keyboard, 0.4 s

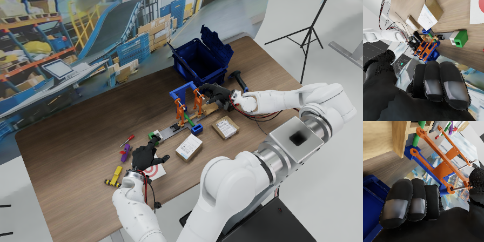R 107 1044 782, -84 0 -55, 55 -1 -84, 69, tips -41 -100 194, -33 -191 195, -19 -128 102, 4 -122 105, 16 -120 95. L -85 971 462, 84 33 43, -43 -8 90, 68, tips -39 94 196, -38 181 201, -21 118 118, -1 114 120, 10 115 110. Camera 1187, 0 85 53, 100 0 0

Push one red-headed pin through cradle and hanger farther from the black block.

R> d16 r19 w10 z2 L> z2
